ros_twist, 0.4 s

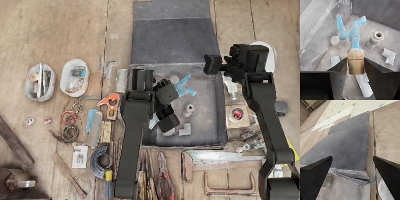R 668 -98 105, 72 43 -55, 16 -87 -46, 86. L 509 83 112, 36 -41 -84, -86 -49 -14, 27. Camera 272 95 895, 29 5 -96, 1 -100 -5

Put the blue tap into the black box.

right_twist: {linear: {x: 0.000, y: 0.000, z: 0.000}, angular: {x: 0.00, y: 0.00, z: 0.00}}
right_gripper: {position: 0.086}
left_twist: {linear: {x: 0.014, y: -0.024, z: -0.167}, angular: {x: 0.00, y: 0.01, z: 0.03}}
left_gripper: {position: 0.000}
